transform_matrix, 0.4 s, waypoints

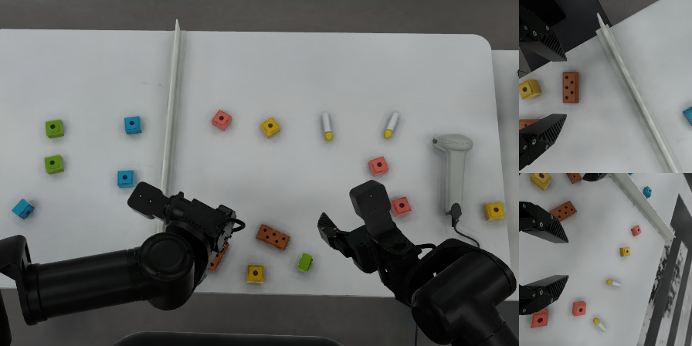R 384 -169 105, 57 27 -78, 44 -90 1, 57. L 317 69 39, 0 -1 -100, 89 -45 0, 88. Camera 116 -23 1155, 31 1 -95, 2 -100 0
right matrix: 0.693 0.442 0.570 0.384 0.351 -0.897 0.270 -0.169 0.630 0.013 -0.776 0.105; gripper: 0.057
left matrix: 0.454 0.891 -0.003 0.317 0.891 -0.454 -0.012 0.069 -0.012 0.003 -1.000 0.039; gripper: 0.088

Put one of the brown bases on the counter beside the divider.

right matrix: 0.613 0.655 0.442 0.372 0.556 -0.755 0.348 -0.128 0.562 0.032 -0.827 0.093; gripper: 0.056
left matrix: 0.452 0.892 -0.002 0.317 0.892 -0.452 -0.005 0.069 -0.005 0.000 -1.000 0.006
